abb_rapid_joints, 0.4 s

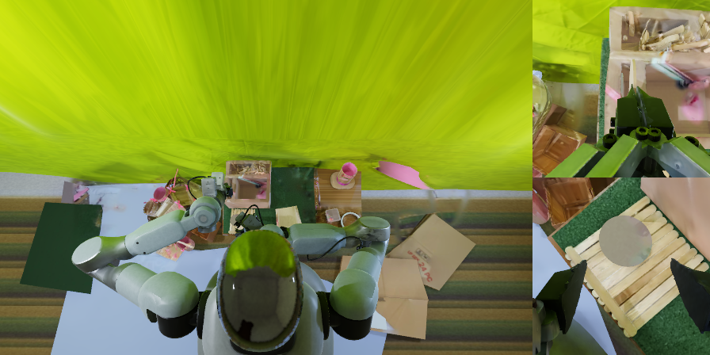R joints -15 62 -58 123 92 -41 63, 304 107 56, 37 42 -83, 76 -65 0, 66. L joints 16 -31 27 -135 -119 20 -78, 438 164 180, 60 -7 -80, -1 -100 8, 1. Camera 47 -11 1243, 37 1 -93, 1 -100 -1
T_ROB_R: MoveAbsJ [-15.0,62.0,-57.6,123.0,91.8,-41.5,63.4], vmax, fine, tool0;
T_ROB_R: g_MoveTo 65.6;
T_ROB_L: MoveAbsJ [15.9,-30.7,27.4,-134.6,-119.1,20.2,-78.4], vmax, fine, tool0;
T_ROB_L: g_MoveTo 1.1;

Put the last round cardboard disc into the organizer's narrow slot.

T_ROB_R: MoveAbsJ [-12.9,63.7,-60.5,118.6,90.0,-39.2,59.5], vmax, fine, tool0;
T_ROB_R: g_MoveTo 64.6;
T_ROB_L: MoveAbsJ [18.0,-30.6,29.2,-133.8,-115.1,19.0,-75.9], vmax, fine, tool0;
T_ROB_L: g_MoveTo 0.0;
